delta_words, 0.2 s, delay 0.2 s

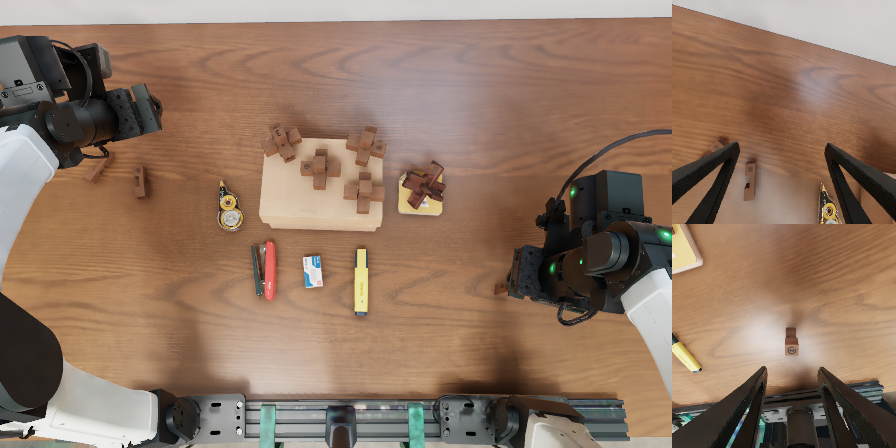R 282 595 56, -1 100 -1, 97 0 -25, 52. L -339 575 335, 4 81 59, 98 -15 15, 90. Camera 705, -1 97 25, 100 1 0

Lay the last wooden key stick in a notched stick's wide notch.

R right 0 tipaway 0 open 1 L left 37 down 24 near 13 tipnear 9 ccw 18 tipright 3 open 1
